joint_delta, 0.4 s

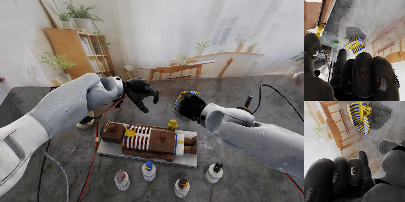R joints -44 -37 17 -97 -87 0 7, 542 -159 145, 39 -8 -92, -76 -60 -27, 33, tips -18 -129 217, -4 -164 201, -6 -114 116, 1 -118 100, 4 -112 83. L joints 32 -68 -22 -54 36 -32 -7, 561 -2 151, -39 -42 -82, 81 -58 -8, 43, tips -24 141 199, -14 189 192, -14 134 98, -5 130 90, 3 129 80. Camera 93 -19 711, 66 1 -75, -1 -100 -2

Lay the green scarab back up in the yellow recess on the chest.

R462489545500591588564503t501500500m500500500l500500500 L500500500500500500500499t500499500i500501500m500500500
